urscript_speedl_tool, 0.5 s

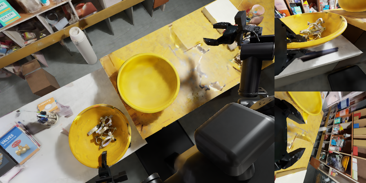R 397 790 565, -64 58 50, 60 -2 80, 103. L -205 1108 -126, -15 73 67, 16 68 -71, 26. Camera 1153, 0 97 26, 100 0 0

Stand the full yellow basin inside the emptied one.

speedl(in_tool([0.000, 0.000, 0.000, 0.00, 0.00, 0.00]), a=5) # right
rq_move(0) # right
speedl(in_tool([-0.001, -0.074, -0.077, 0.00, 0.00, 0.00]), a=5) # left
rq_move(255) # left
